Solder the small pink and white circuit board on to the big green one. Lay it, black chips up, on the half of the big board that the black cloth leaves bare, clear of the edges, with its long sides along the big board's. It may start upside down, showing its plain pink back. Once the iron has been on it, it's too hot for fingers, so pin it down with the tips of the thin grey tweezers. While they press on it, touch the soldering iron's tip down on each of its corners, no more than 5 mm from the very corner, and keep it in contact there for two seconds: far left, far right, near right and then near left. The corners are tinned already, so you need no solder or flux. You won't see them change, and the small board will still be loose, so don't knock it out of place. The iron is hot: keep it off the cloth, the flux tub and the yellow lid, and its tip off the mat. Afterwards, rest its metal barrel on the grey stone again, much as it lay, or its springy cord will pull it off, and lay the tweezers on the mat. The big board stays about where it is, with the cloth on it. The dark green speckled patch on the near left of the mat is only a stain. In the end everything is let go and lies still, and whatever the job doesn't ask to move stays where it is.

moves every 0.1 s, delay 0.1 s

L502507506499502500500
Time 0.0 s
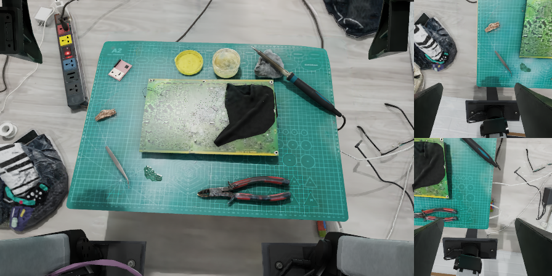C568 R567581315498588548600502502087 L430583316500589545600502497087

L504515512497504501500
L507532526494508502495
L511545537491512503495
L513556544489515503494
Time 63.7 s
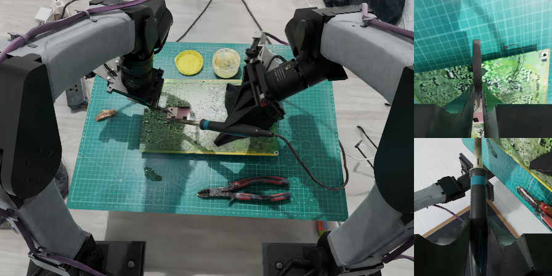C568 R509625306417552481554583488021 L467649327478598504529503596008

R500501499
hold
hold
hold
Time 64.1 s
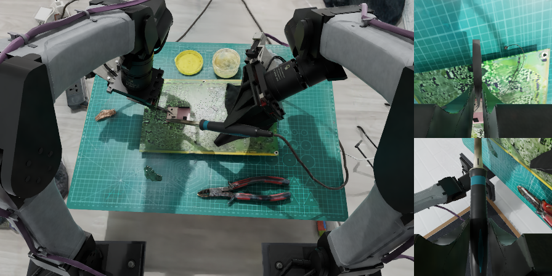C568 R509625306417552481555582486021 L467649327478598504529503596008

hold
hold
hold
hold
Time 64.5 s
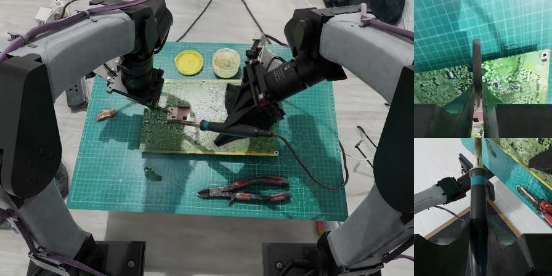C568 R509625306417553481556582485021 L467649327478598504529503596008

hold
R499498501499501500490
R499497502498503500490
R498496502496504500490
R498496501495504499490 L500500500
R498496501494505499490
R498496501494505499490 L500501500
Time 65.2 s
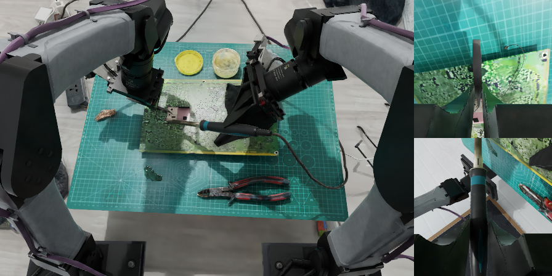C568 R509625306417553481556581480021 L467649327478598504529503596008

R498496501493505499490
R499496501493505498490
R499497501493505498490
R499497501494505498490
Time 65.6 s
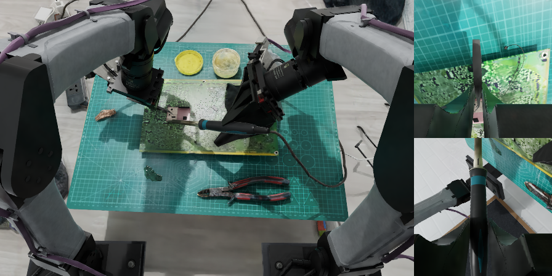C568 R508624306417552481555579473021 L467649327478598504529503596008

R500499501495504498490
R500499501497503498490
R501500500498502498490
hold
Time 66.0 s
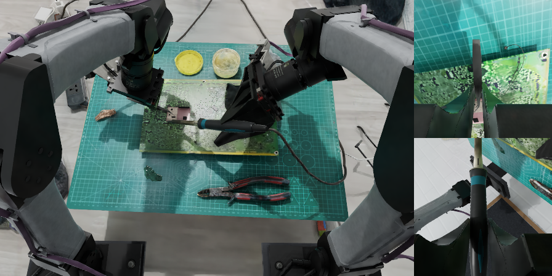C568 R508623306416551481554577467021 L467649327478598504529503596008

hold
hold
hold
R502501500
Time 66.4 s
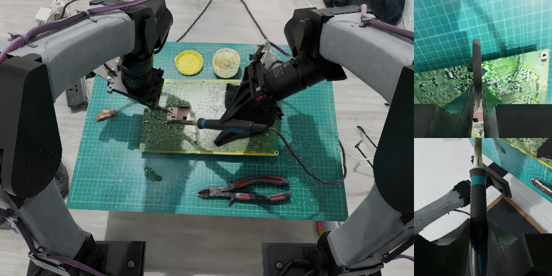C568 R508623307416551482554577466021 L467649327478598504529502596008

R502501500
R502501500
R502501500
R502501500
R502501500
hold
R501500501
hold
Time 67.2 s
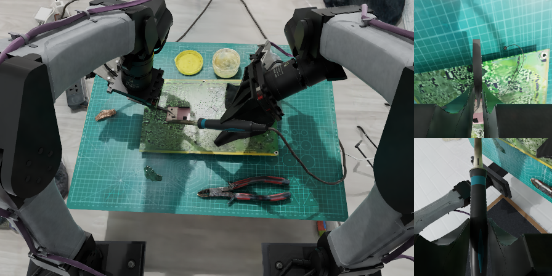C568 R508623307416551482554577466021 L467649327478598504529502596008

R501501502
R501501502500501500490
R501501502
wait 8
R500499500498501500490
R499498500496503499490 L500501500
R499498500496503499490
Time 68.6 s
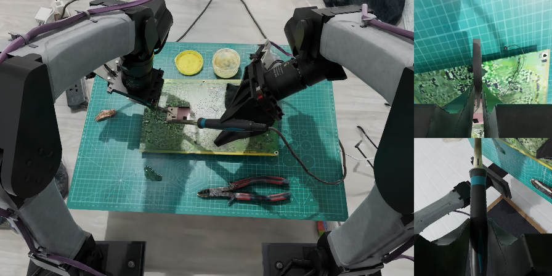C568 R508623307416551482554577465021 L467650327478598504529502596008

R499499500497502499490
hold
hold
hold
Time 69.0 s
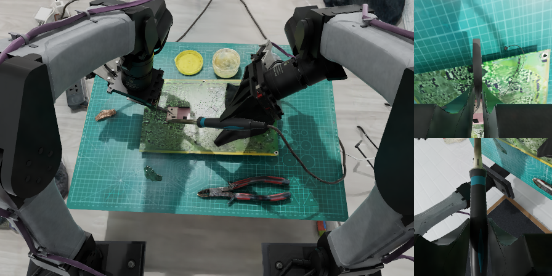C568 R507623307416552483554575463021 L467650327478598504529502596008

hold
hold
R500500499499500500490
hold
hold
hold
R500500499499500500490
hold
L500501500
hold
R500500500499501500490
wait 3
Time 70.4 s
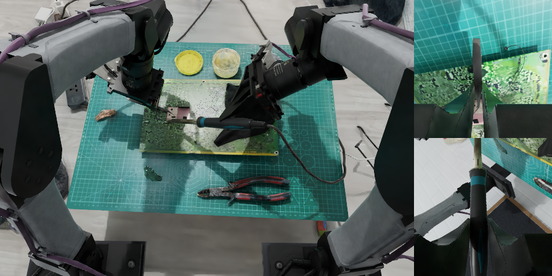C568 R507623307416551483554575462021 L467650327478598504529502596008

hold
hold
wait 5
R502503499509494502490
R504506498519487504490
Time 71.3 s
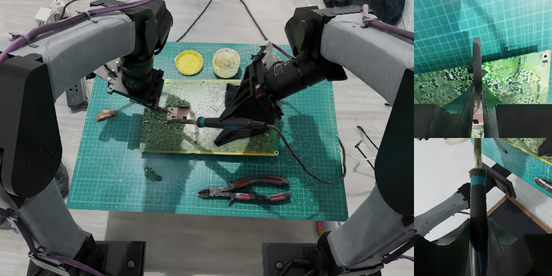C568 R507623307416551483554575461021 L467650327478598504529502596008

R505507498525484505490
R505507499527483506490
R503504500520487505490
R501501501514491505490
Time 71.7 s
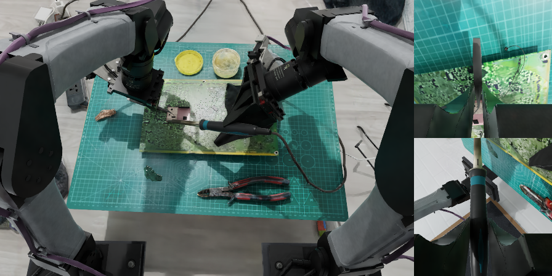C568 R509625306417554482556581482021 L467650327478598504529503596008

R499498502509494505490
R498497502506496505490
R498496502505497504490
R497495502504498504490
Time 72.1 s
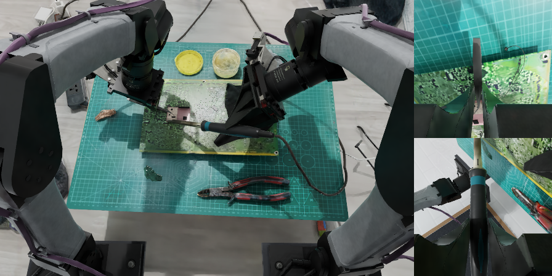C568 R510626306418555482557582490021 L467650327478598504529503596008

R497495502503498504490
R497495502502499504490
R497495502501499504490
R496494502500500504490
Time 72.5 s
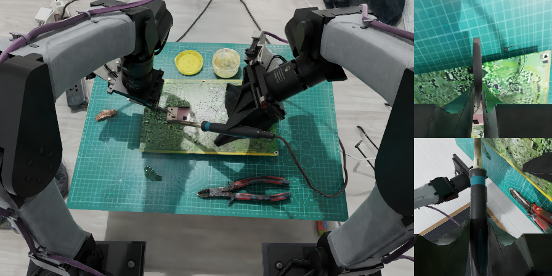C568 R510626306418555482556582494021 L467650327478598504529503596008

R497495503500501503490
R497496503
R498497503
R499498503
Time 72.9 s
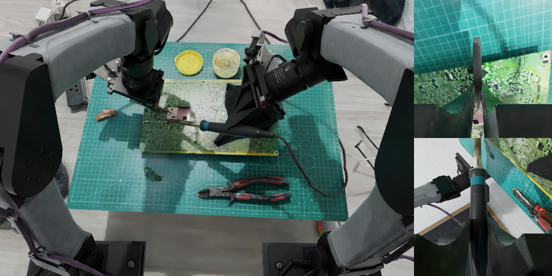C568 R509625306417553482554584494021 L467650327478598504529503596008

R499499502
hold
hold
hold
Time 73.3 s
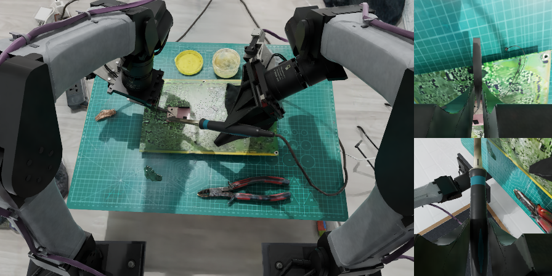C568 R509625306416552482554584494021 L467650327478598504529503596008

R503497499500500500490 L499496501
R507494499502500500490 L499491501
R516486500506500501490 L494479503
R523479500510500502490 L489467506
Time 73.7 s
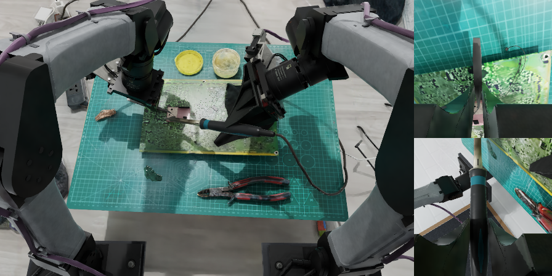C568 R510624306416552482554584492021 L466650326478597502528504596008

R530480506519499503490 L484459505503506498493
R533483511528498503490 L481455501505512496493
R538495520537497502490 L479462478504523493493
R541505526542497501490 L480471460502532491493
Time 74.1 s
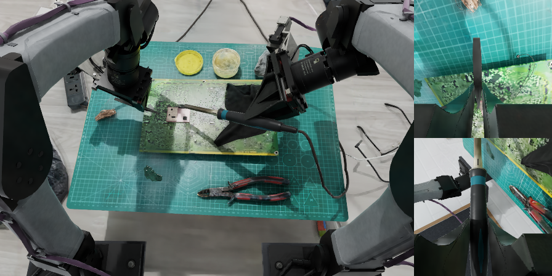C568 R520620309415552492552586501021 L460644323477597499533509594008

R543513530546496499490 L481484442499540490493
R543517529547496498490 L484491438498544489493
R541519526546495495490 L487499443499542490493
R540519526546495493490 L490505453501539491493
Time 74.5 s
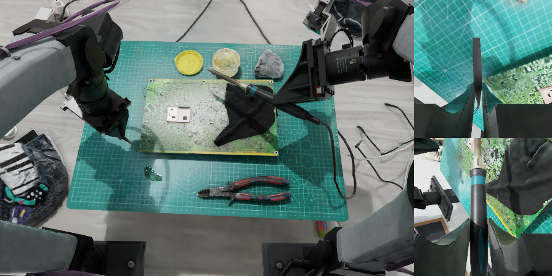C568 R534624321416551517553576538021 L451641304485599501562508578008

R540518526545496490490 L495517471502529492493
R540517526544496488490 L499526484502520494493
R539517525542497485490 L503523495502512495493
R538517525541497483490 L504516498502507496493
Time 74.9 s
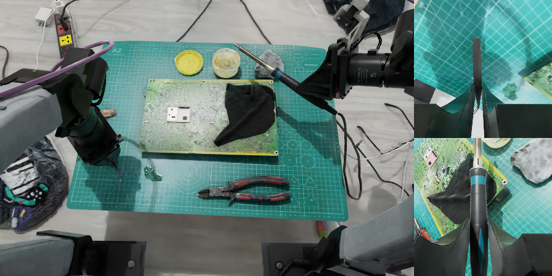C568 R549631333421546540560543567021 L447650295491600504581505559008

R531520518532498485490 L504506502502504497493
R524523512525498487490 L503501501501502497493
R513530503514498492490 L504497503502502497493
R506537496506498496490 L504497504502502497493
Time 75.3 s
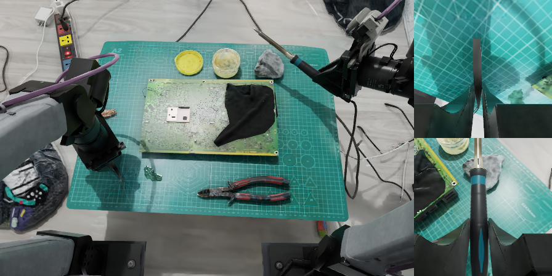C568 R560636341428540557564506577021 L447654294492600504583505556008

R501534492 L504496504502501497493
R501526492 L504496504502501497493
R501515494 L503496504502501497493
R501510495 L502496504502501498493
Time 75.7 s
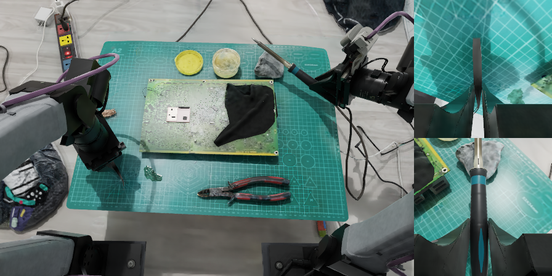C568 R560644341428540557563504578021 L448654294493600504583504555008

R501508495 L502497504
R501508495 L501497504
R501508494 L501497503
R501508494 L500497503
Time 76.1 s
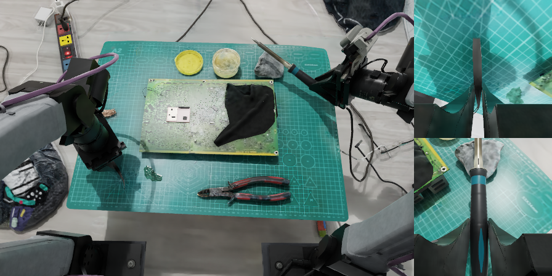C568 R560645341428540557563503578021 L448654294495600504584502555008

R501506495 L500497503
R500504498 L500497503
L500498502
L500498502
